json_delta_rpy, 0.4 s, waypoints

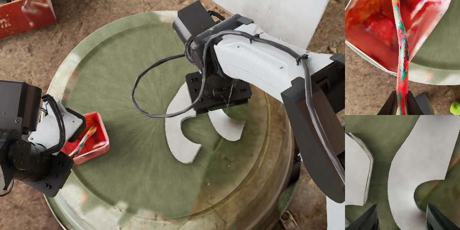R 318 -84 216, 3 0 -100, 15 -99 0, 45. L 205 204 261, 13 -9 -99, -55 -84 0, 9. Camera 1 -9 1043, 34 1 -94, -7 -100 -4

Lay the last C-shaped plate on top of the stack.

{"right": {"position": {"x": 0.6, "y": 1.0, "z": -10.9}, "rotation": {"roll": 0.3, "pitch": 0.1, "yaw": 0.1}, "grip": 0.47}, "left": {"rotation": {"roll": 0.5, "pitch": 0.1, "yaw": 0.2}, "grip": 0.40}}
